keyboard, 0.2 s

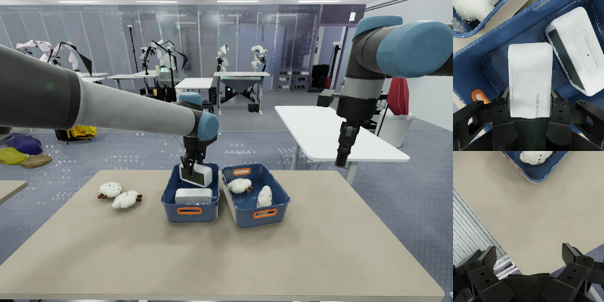R 296 251 476, 0 100 0, 52 0 85, 85. L -126 442 730, 0 100 0, -48 0 -88, 43. Camera 558, 0 44 90, 100 0 0

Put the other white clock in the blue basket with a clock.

R> x1 L> a1 f11 x18
